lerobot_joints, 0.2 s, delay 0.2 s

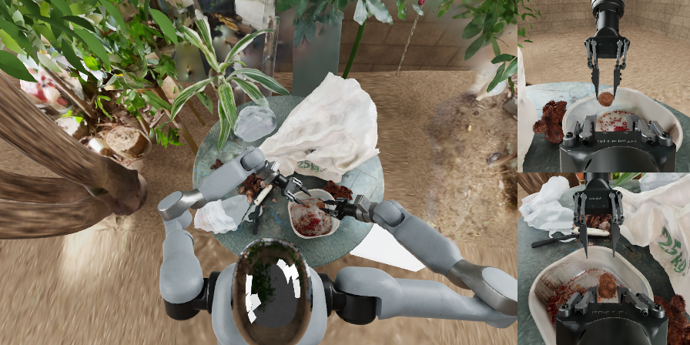R joints -42 -1 -28 117 51 -12 -28, 356 -232 129, 34 61 -72, 87 -49 -1, 30. L joints 17 -68 37 -73 -27 7 69, 379 -167 138, -39 -79 -47, -90 44 0, 47. Camera -19 13 1313, 41 2 -91, 2 -100 -2
{"right_j1.pos": -41.7, "right_j2.pos": -0.8, "right_j3.pos": -27.9, "right_j4.pos": 117.5, "right_j5.pos": 51.1, "right_j6.pos": -11.6, "right_j7.pos": -27.5, "right_grip.pos": 30, "left_j1.pos": 16.9, "left_j2.pos": -68.0, "left_j3.pos": 36.9, "left_j4.pos": -73.5, "left_j5.pos": -27.3, "left_j6.pos": 6.7, "left_j7.pos": 68.6, "left_grip.pos": 46}

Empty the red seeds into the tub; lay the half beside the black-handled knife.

{"right_j1.pos": -41.6, "right_j2.pos": 0.2, "right_j3.pos": -27.9, "right_j4.pos": 117.6, "right_j5.pos": 49.1, "right_j6.pos": -11.1, "right_j7.pos": -28.7, "right_grip.pos": 23, "left_j1.pos": 17.1, "left_j2.pos": -69.1, "left_j3.pos": 37.4, "left_j4.pos": -72.8, "left_j5.pos": -26.9, "left_j6.pos": 6.4, "left_j7.pos": 68.2, "left_grip.pos": 46}
